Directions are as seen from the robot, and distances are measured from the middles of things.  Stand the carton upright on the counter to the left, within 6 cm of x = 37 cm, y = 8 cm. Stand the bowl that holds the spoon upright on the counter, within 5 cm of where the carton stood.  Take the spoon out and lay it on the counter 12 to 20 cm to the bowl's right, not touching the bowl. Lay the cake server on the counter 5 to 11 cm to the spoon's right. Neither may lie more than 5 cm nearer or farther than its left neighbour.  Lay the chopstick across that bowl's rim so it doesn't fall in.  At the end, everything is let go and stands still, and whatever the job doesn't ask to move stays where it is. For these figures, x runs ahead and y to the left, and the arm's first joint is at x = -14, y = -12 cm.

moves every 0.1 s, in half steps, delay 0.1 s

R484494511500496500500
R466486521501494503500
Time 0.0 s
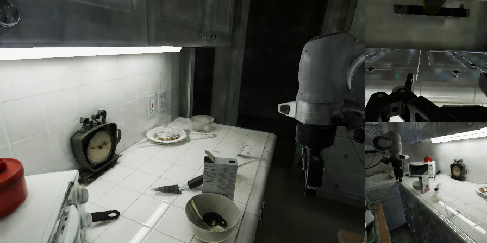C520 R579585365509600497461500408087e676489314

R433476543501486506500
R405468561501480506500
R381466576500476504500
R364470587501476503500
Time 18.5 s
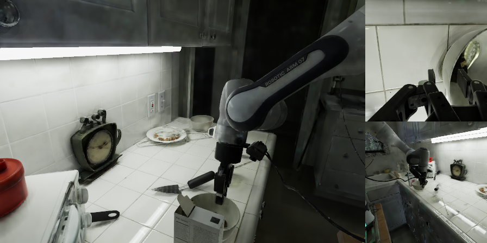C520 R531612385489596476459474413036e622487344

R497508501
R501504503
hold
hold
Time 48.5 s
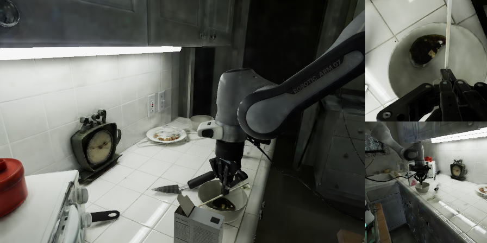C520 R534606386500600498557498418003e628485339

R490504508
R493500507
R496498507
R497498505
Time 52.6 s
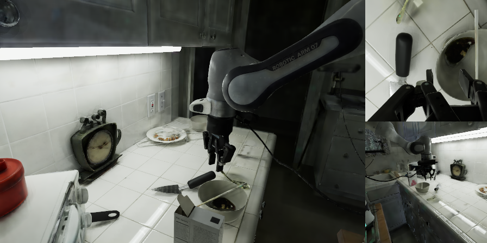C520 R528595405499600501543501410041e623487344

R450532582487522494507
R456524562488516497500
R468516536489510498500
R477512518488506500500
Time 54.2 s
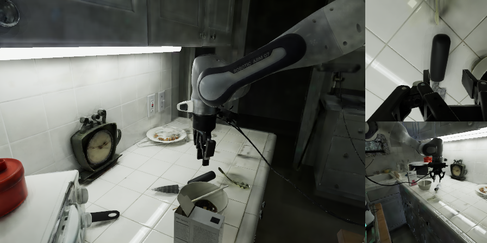C520 R520600420502600495531495405049e610495355

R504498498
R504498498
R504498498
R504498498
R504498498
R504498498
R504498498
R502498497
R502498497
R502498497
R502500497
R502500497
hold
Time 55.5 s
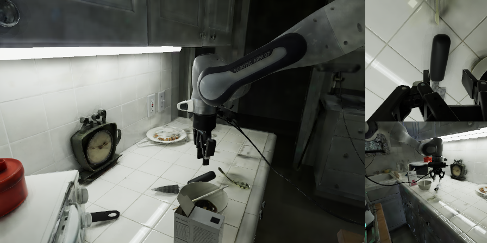C520 R520600420502600495531495405049e610495355

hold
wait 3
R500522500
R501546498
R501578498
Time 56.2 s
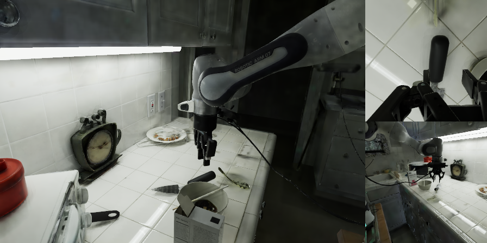C520 R521600419502600495531494405049e610495355

R496604502502502501500
R492604505
R489596507
R485570509
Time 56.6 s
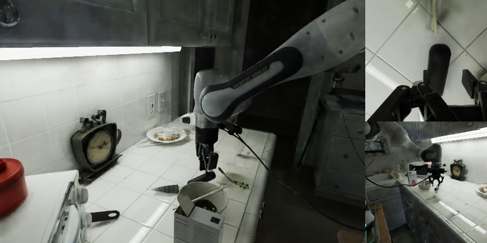C520 R523612418503600495531494405049e609497356

R482548510
R482528510
R483516508
R485512509
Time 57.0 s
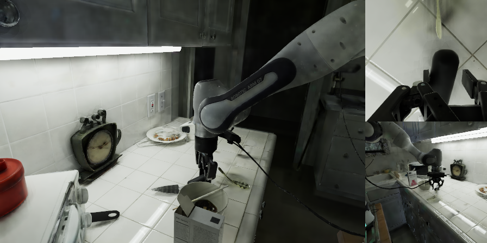C520 R523618418503600495531494405049e606499358

R485512509
R486512508
R486512508
R487512506
R490510505
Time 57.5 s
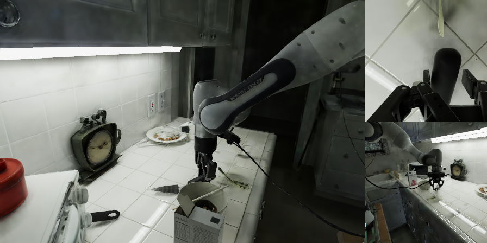C520 R522619418502600495531495405049e606499358

R492506505
R494500506
R495496504
R496496502
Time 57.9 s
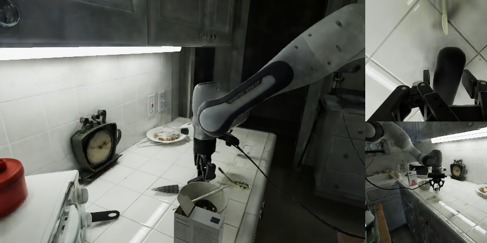C520 R521620419502600495531495405049e605500358

hold
hold
hold
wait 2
R503500499498502499460
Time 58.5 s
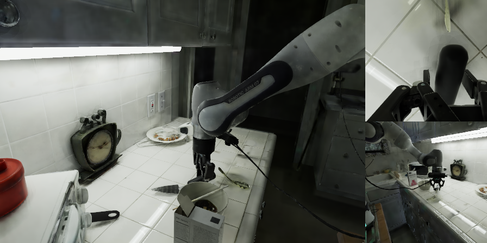C520 R520620419501600496531496405049e605500358

R503500499498500499460
R503498499498500499460
R503498499498500499463
R503500499500500500470
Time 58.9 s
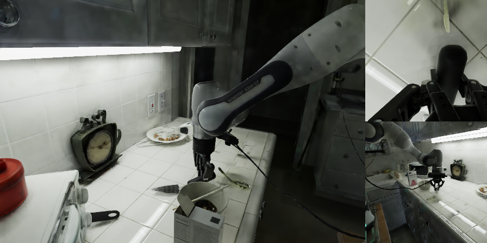C520 R521620419502600495530495405030e605500359

R500500500500500500470
R500500500500500500470
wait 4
R496476502
R495454504
R490412508
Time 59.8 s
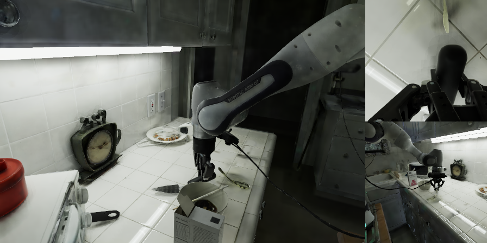C520 R521620419502600495530495405029e605500359

R489376510
R514358516502510501490
R538352522502520501490
R570394523502532501490
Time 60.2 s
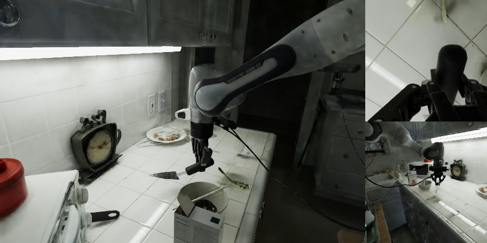C520 R519605421502600494528494404029e608498357

R594436524502538501490
R595472518500538500490
R602492510500538500490
R603498509500540500490
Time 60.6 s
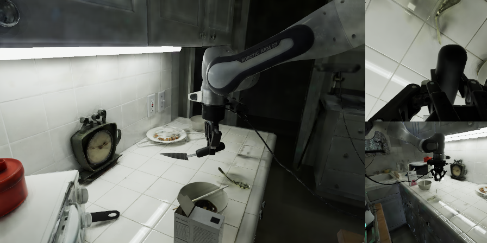C520 R529594427501600494511494401029e615493355

R596496506502538501490
R596492509502540504490
R598490510504540505490
R593490507504538505490
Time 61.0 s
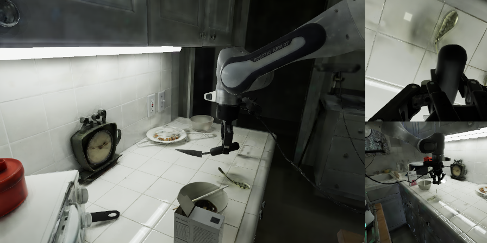C520 R542594430502600493491493401029e621490353

R595492508504540505490
R597492507504540505490
R590494507504538505490
R586514507504536505490
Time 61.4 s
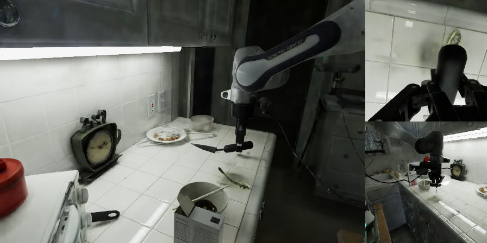C520 R555594434501600493472493404029e626488351

R582534505506534506490
R572544503504532505490
R552564497504522505490
R531570491504512505490
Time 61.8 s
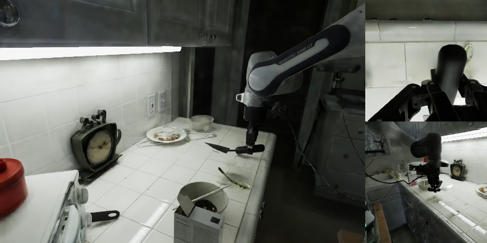C520 R566599436500600493457494410029e630486350

R515568491505506503490
R507566493503504502490
R502558497
R501550498
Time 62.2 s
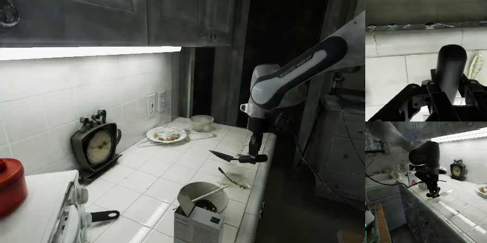C520 R569607435499600494454494411029e629487351

R500542500
R500534500
R501528498
R501524498
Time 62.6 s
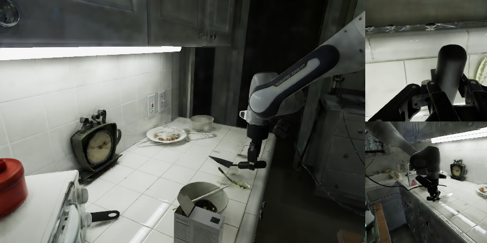C520 R569614436499600494453494412029e627488354

R499524497
R499522497
R499522497
R500516496505498503518
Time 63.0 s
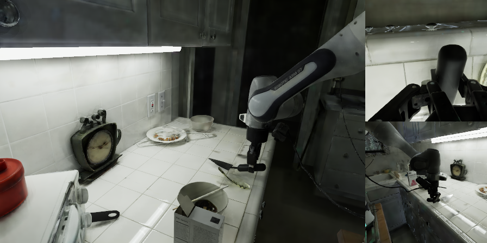C520 R569617436499600494452494412029e626489355

R500512496505498503518
R500506496505498503518
R500504496502498504512
R500504496
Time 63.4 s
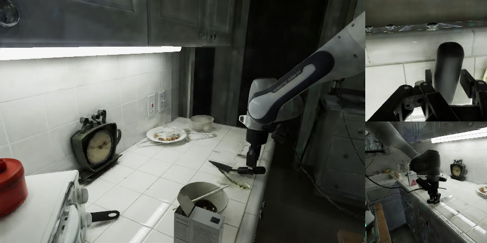C520 R569618436499600494452494413046e625489355

R503504495
R503504495
R503502495
R503498495
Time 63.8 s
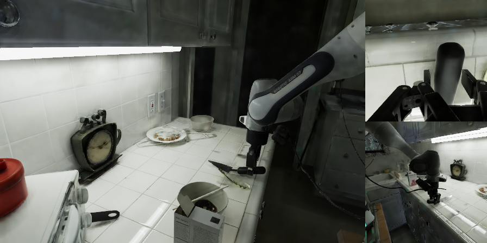C520 R569619436498600495452494412047e625489355

R502496497
R501494498
R503494499
R503494499
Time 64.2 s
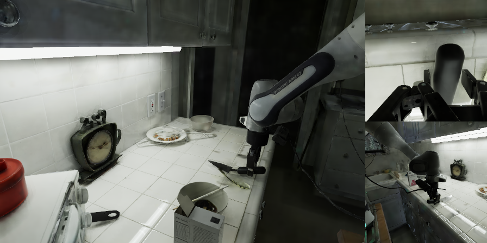C520 R569620435498600495453494412047e625489355

R503496499
hold
hold
hold
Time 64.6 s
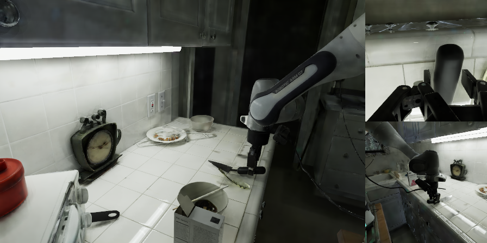C520 R569619435497600495453495412047e626489354

hold
R500480500
R500460500
R500424500
R501394498
R483376489499492497500
R465372480498486496500
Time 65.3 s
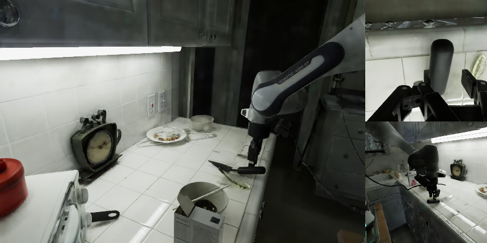C520 R568610435495600494453493412047e629487351

R432410462493476496500
R404450449492468495500
R385490442489462495495
R375512440486458496495
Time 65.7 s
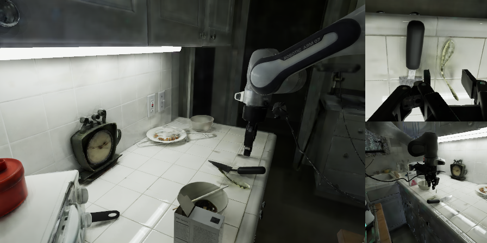C520 R559595427495599491464490407047e632485346

R368522443485458498493
R367524449485458498500
R366524451485458498500
R364522449483458497500
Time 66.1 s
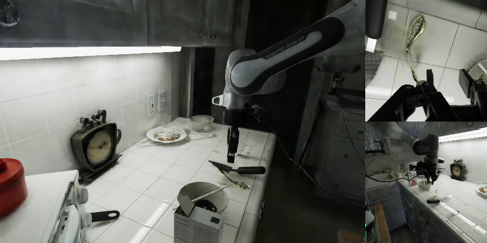C520 R541596415497599484486484402040e624487348

R372520455485462498500
R380518462485466498500
R403518474488474497500
R422516484489480498500
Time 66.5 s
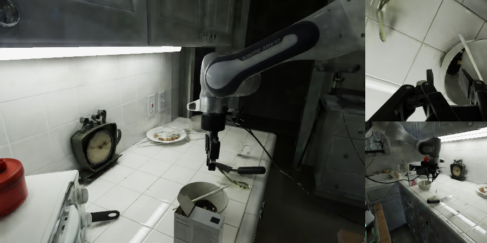C520 R524597405501598478505478403040e614492352

R449512498492488497500
R470510507495494497500
R481508512
R486506510
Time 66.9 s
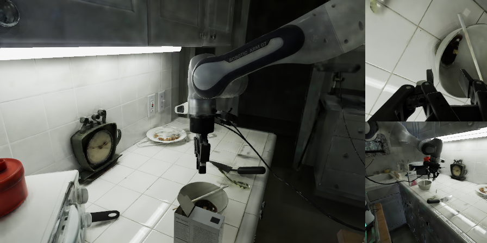C520 R517598403502597476511476404040e609495354

R489506510
R489506510
R492508509
R493508507
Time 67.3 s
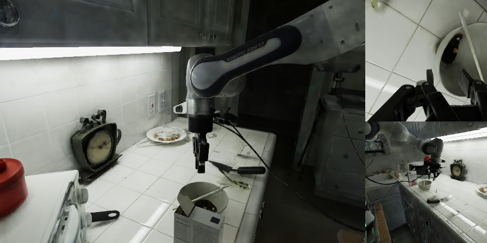C520 R516598403503597475512475404040e608496355

R497504505
hold
R502496501
R503496499
